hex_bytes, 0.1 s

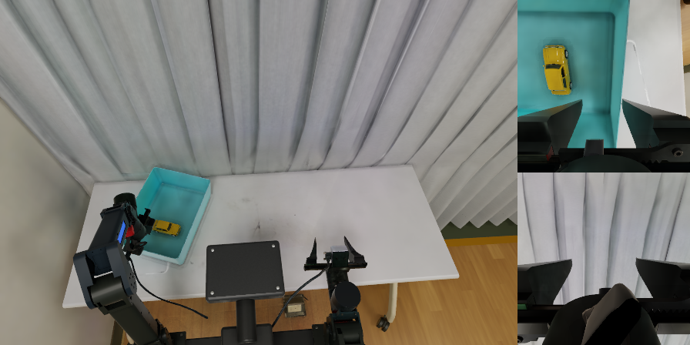R 214 862 338, -2 6 100, -100 5 -3, 84. L -383 1001 390, -3 100 7, -24 6 -97, 51. Camera 1134, 0 83 56, 100 0 0

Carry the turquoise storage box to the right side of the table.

8008008008008008000007FB82B7FA80680F7F666F
